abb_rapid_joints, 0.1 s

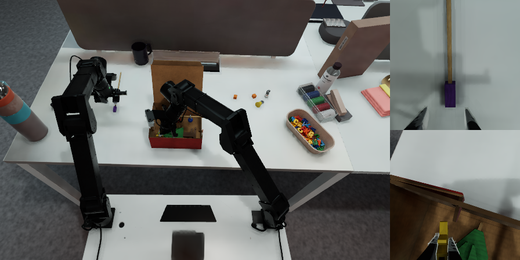R joints 43 145 132 -68 -32 -62, 326 119 53, -27 49 -83, 94 32 -12, 9. L joints 7 128 112 -61 1 4, 480 353 55, 20 1 -98, 5 -100 0, 31. Camera -182 -1 871, 54 -2 -84, 0 -100 3
T_ROB_R: MoveAbsJ [42.7,144.8,132.3,-68.3,-31.6,-61.9], vmax, fine, tool0;
T_ROB_R: g_MoveTo 8.7;
T_ROB_L: MoveAbsJ [6.8,127.7,112.0,-61.1,1.4,4.1], vmax, fine, tool0;
T_ROB_L: g_MoveTo 30.8;

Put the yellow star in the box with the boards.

T_ROB_R: MoveAbsJ [43.2,146.6,133.4,-68.3,-32.2,-61.1], vmax, fine, tool0;
T_ROB_R: g_MoveTo 2.0;
T_ROB_L: g_MoveTo 30.3;
